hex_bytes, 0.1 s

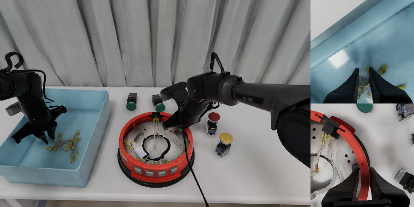R 83 491 454, -12 94 32, 88 -5 47, 18. L -343 523 432, -8 100 1, 57 3 82, 16. Camera 552, 0 66 75, 100 1 0

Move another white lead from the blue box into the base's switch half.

800800800800800800DFA800800800800800800D44
